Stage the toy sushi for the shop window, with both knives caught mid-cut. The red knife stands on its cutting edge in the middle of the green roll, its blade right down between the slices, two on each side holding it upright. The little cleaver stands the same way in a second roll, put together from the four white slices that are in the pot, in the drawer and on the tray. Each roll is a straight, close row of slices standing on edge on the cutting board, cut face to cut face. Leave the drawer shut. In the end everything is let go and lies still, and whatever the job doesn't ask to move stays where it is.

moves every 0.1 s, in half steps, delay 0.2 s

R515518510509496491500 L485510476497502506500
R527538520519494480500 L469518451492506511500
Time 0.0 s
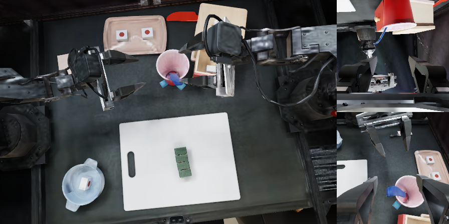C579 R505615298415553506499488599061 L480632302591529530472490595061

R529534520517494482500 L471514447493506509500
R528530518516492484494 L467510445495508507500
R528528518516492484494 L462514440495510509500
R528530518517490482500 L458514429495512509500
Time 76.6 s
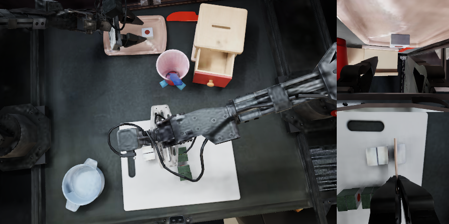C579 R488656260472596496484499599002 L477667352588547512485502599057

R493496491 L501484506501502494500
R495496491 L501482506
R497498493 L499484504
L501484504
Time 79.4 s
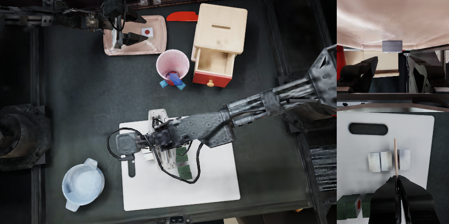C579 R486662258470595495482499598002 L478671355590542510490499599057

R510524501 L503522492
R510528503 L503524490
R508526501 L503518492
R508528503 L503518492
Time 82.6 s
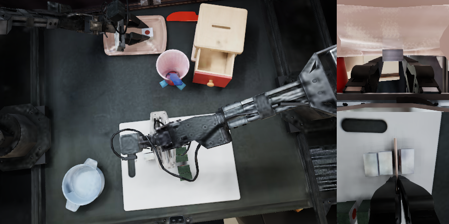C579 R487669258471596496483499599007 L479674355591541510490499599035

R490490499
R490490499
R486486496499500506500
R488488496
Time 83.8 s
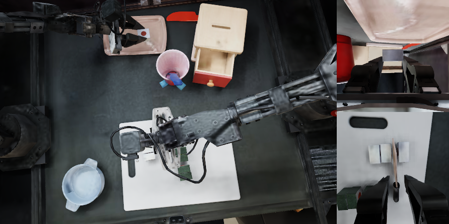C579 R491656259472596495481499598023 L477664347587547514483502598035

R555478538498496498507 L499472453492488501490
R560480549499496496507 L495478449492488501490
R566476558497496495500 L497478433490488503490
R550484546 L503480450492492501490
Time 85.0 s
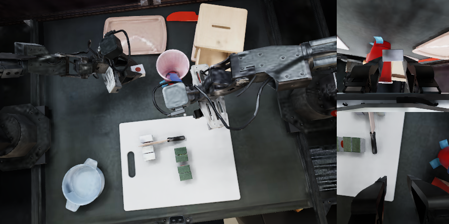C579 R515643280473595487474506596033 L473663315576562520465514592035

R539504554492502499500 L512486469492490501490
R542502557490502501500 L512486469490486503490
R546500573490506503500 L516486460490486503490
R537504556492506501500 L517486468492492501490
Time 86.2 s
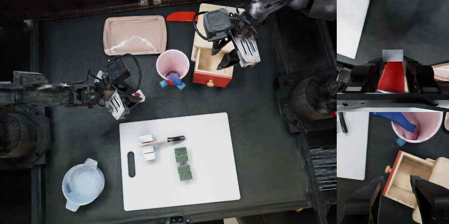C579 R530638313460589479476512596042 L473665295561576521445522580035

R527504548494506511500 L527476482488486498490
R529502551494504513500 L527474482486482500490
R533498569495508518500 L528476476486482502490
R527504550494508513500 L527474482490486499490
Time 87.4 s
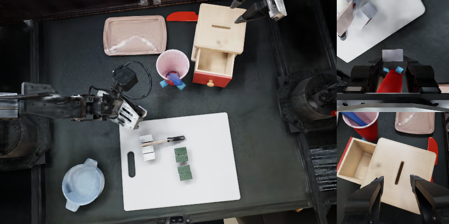C579 R543634345434574487482501598042 L474664282543589516422528555035

R526508570503506521500 L525486481477476507490
R520508555502506516500 L527486484481480505490
R522514558502506516500 L524486485479478507490
R522520562503504519500 L525486483475474508490
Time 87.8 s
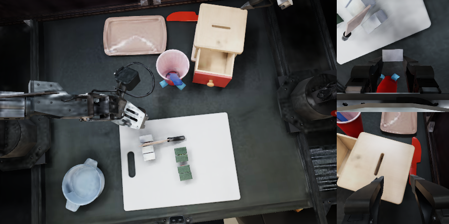C579 R549635357426567492485495599042 L475664279534593509413528541035

R519532565501502520500 L525486483470470510490
R519538565499502520500 L525488483470470512490
R507544551497500518500 L524486489470470514490
R502548543496498516500 L521486491468470514490
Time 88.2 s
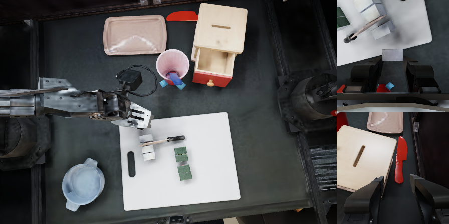C579 R553639367420560496487490599042 L475664274525597499406524525035

R492552527494496513500 L521486493468470514490
R489550523492496511500 L521486495468470514490
R488548514491496509500 L519488495468470514490
R487546508491496507500 L521486495466472513490
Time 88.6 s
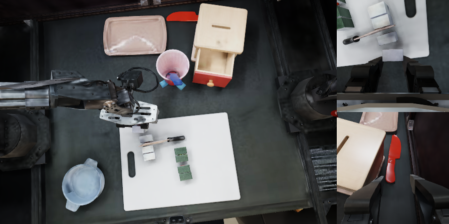C579 R553647374416554494485489598042 L475663270514598484401515506035

R484542502493494507500 L521488495465474515490
R482540497493494507500 L521488497465472515490
R479534493491494507500 L520488503479480509490
R479534491491494505500 L521488507490488501490
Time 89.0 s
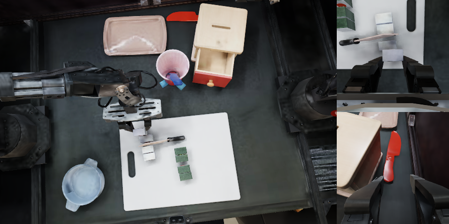C579 R551656377415551490483492598042 L475663267505593463401500488035

R479530489493494505500 L523486509497494495490
R481530489493494505500 L521490511499494496490
R484526488492494503500 L520490513501494494490
R486522488493494503500 L520490513501494494490
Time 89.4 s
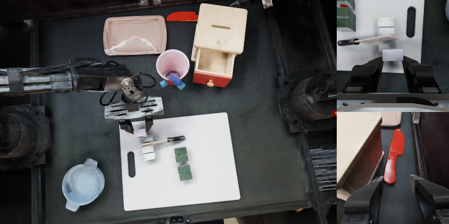C579 R548661376415550485480495598042 L475663266503591459401497485035

R486520488493496503500 L517490510501496496490
R486520488493496503500 L511494508
R488516488493496503500 L504498503
R488516488495496503500
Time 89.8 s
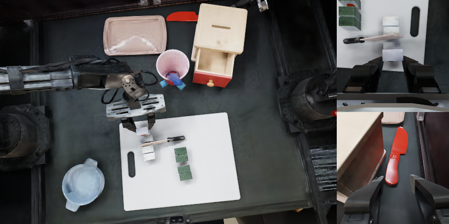C579 R546664375415550483478497598042 L478662268506591459401499483035

R490512488495496503500
R490512488495496503500
R490514488495496503500
R490512488495498503500
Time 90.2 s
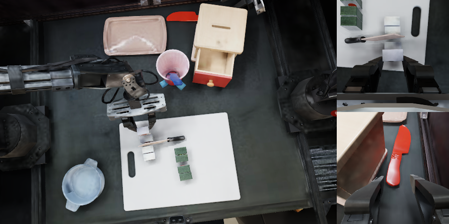C579 R545667374415549480477499597042 L478661268506591459401499483035

R492508489495498503500
R495502493
R495502493
R495500491
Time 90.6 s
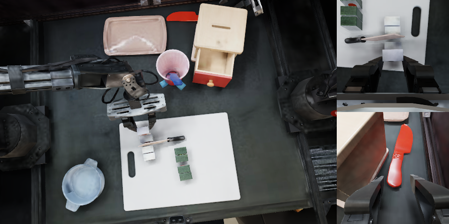C579 R544669374415549479476499597042 L478661268506591459401499483035

R495500491
R497500493
R499502494
hold
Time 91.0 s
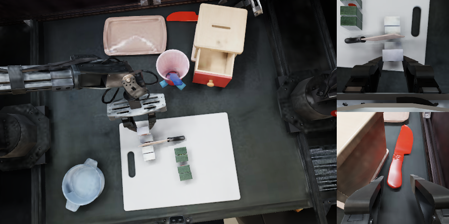C579 R544669374415548479476500597042 L478661268506591459401499483035

R501502496
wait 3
L501488492
L502476486
L505462477
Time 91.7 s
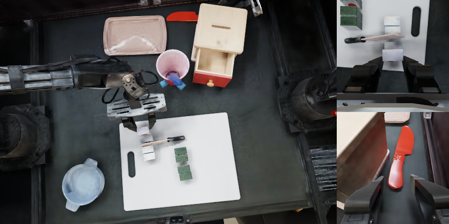C579 R543669373415547478475500597042 L478661268506591459401499483035

L508452471
L511454463501504494490
L509462463501504494490
L512472461
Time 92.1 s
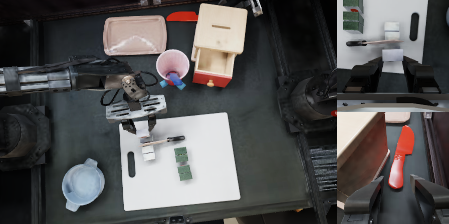C579 R544669373415547478475500597042 L478658265505591459402497482035

L514478462
L504490470
L497496481
L487504490
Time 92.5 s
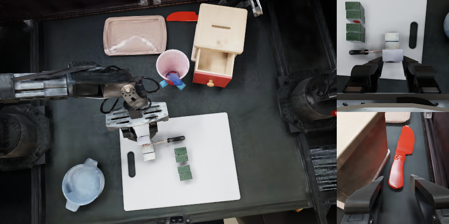C579 R544669373415547478475500597042 L480655259505591459401498483035

L477510489
L475514488
L475514488
L477516489
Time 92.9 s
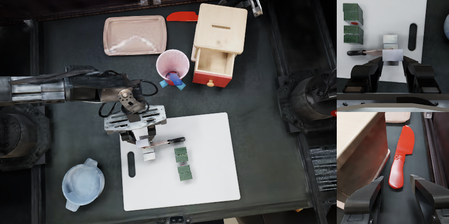C579 R544669373415547478475500597042 L477657258506591459402499482035

L477516489
L481516491
L483514492
L487510490
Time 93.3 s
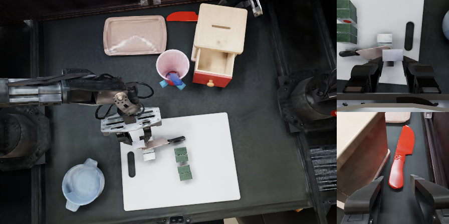C579 R544669373415547478475500597042 L475661258506591459402499482035

L489506490
L490496497
L490486503
L501484518
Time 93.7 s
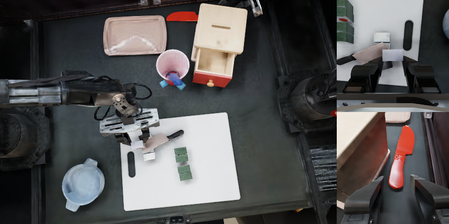C579 R544669373415547478475500597042 L474662258507591459402499482035

L514488532
L519492535
L516502533
L512506526
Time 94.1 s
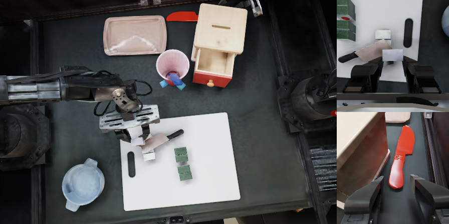C579 R544669373415547478475500597042 L475660261507591459402499482035

L511506524
L509504520
L506504517
L504504515
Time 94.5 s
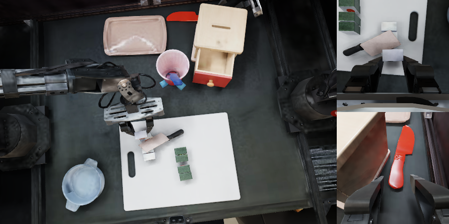C579 R544669373415547478475500597042 L477661265507591459402499482035

L504506517
L504506517
L502504512
L501502506
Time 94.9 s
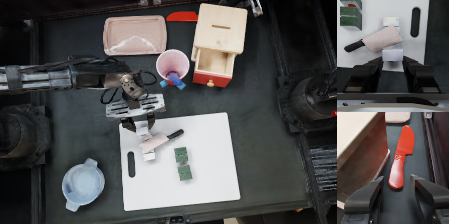C579 R544669373415547478475500597042 L478662268507591459402499482035

hold
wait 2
R512476502
R524452503
R525430508505502497500
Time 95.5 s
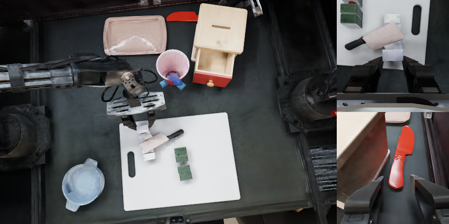C579 R544668373415547478475500597042 L478662269507591459402499483035

R525424512511504493500
R516418512513504492500
R505422493510500487500
R495428475508496483500
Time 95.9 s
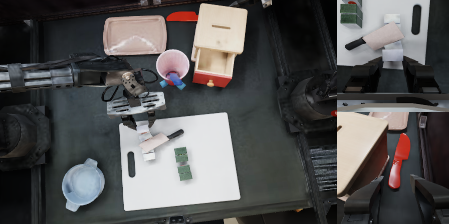C579 R547657374416550481476497597042 L478662269507591459401500483035

R487430464507494481500
R486456472504494486500
R478472458500494484495
R475478448497494477495
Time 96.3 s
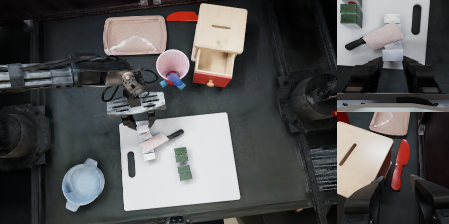C579 R546643370421559482474494596042 L478662269507591459401500483035

R465476430498490473500
R473486448499490482500
R475494446499492482500
R476498440497494477500
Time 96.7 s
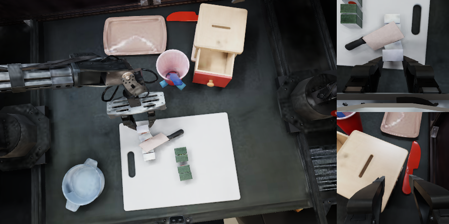C579 R542638361429568479470499595038 L478662269507591459401500483035

R470496425496492473500
R476502444497494479500
R479504447501494480493
R482508439501494476493
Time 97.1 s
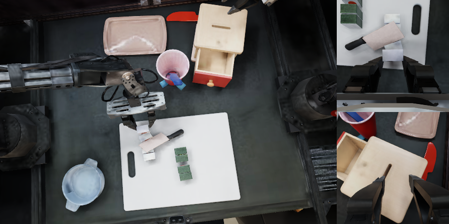C579 R538636350440576474466505594038 L478662269507591459401500483035

R477508422502492472500
R480508441501494480500
R484512443503496480500
R486514439505498477500
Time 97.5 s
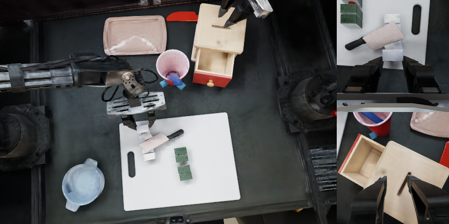C579 R534637337453584472463510592031 L478662269507591459401500483035

R482514425508494473500
R486510443507492481500
R490512446511496481494
R490516442513500478494
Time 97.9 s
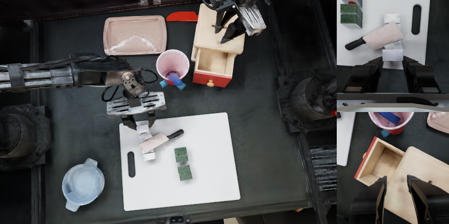C579 R532638325466590474462512592031 L478662269507591459401500483035

R486516427516496476500
R483518423519494478500 L489498507
R485516423523496481500 L478498513
R485514435522496487500 L471496516
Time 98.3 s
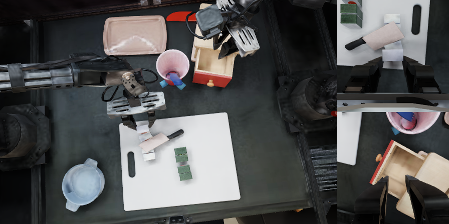C579 R531639316477595481465510593026 L478662269507591459401500483035

R483512433525496492500 L469492516
R481514433527498494500 L468490514
R481512437525498495500 L470492510
R475512436526496500500 L472492512
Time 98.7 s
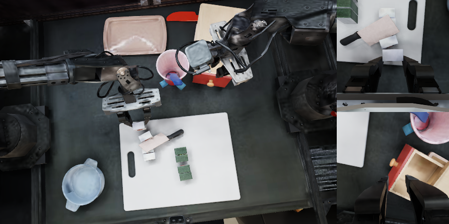C579 R529641301485599496465498594026 L473662272506591459401499483035

R471512433528498504500 L470492512
R471510437523498505500 L472492510
R465508432521498509500 L472492510
R457508433521498511500 L470494510
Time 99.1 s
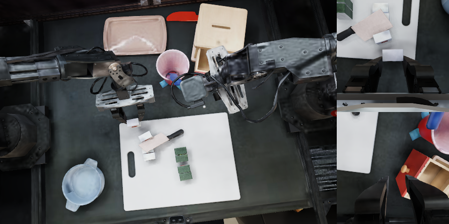C579 R527642289485598510465485592026 L470662274507591459401500483035

R460504444517498510500 L475494508
R458504439516498514500 L473496506
R454506437516500516500 L473494506
R448508426514498518500 L470494510
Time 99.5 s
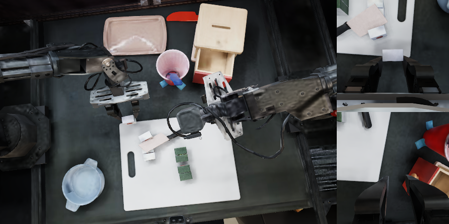C579 R523643280481596519467475591026 L467661276507591459401500483035

R446510426512498518500 L470496510
R447514434510500516500 L472494510
R448514440508502515500 L475494507
R451518449508502513500 L475496507
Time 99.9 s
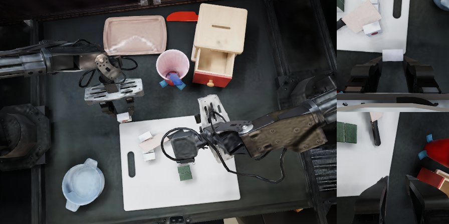C579 R517646268472592527471465589026 L463661278507591459401500483035

R450520452506502513500 L475496505
R452522457505502511500 L477498505
R451522463505504511500 L477496505
R454524469503504508500 L482498501
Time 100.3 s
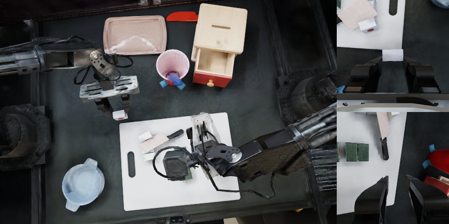C579 R511649261468589532476460588026 L460660280507591459401500483035

R455522473503504508500 L488498498
R457522478503504508500 L492498497
R458522480503504507500 L492498497
R462520482 L491498495
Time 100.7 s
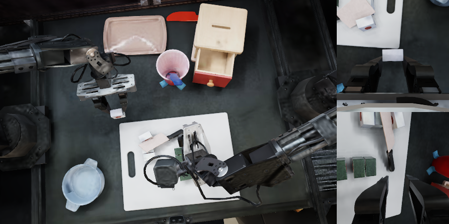C579 R506653258467588534480458589026 L459660281507591459401500483035

R464520485499502504500 L493500495
R467520489499504504500 L494498497
R465518493499504504500 L496500497
R468516495499504504500
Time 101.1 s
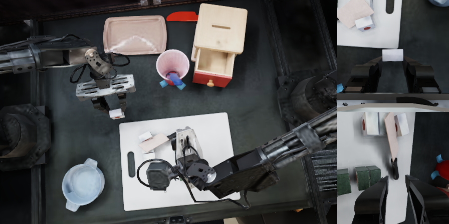C579 R502657256468588536482457589026 L458660280507591459401500483035

R467514501501504504500
R469514502501504504500
R472512500
R476508501
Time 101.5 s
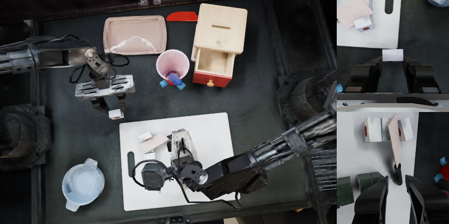C579 R499661256469588537484457589026 L457660280507591459401500483035

R473506502499504504500
R474510500501504504500
R474508500501504506500
R480504499
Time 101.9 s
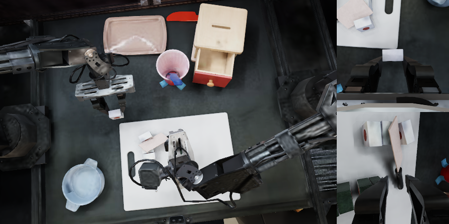C579 R497663256469587538485457589026 L457660280507591459401500483035

R482500499
R482498497
R482498497
R484498500
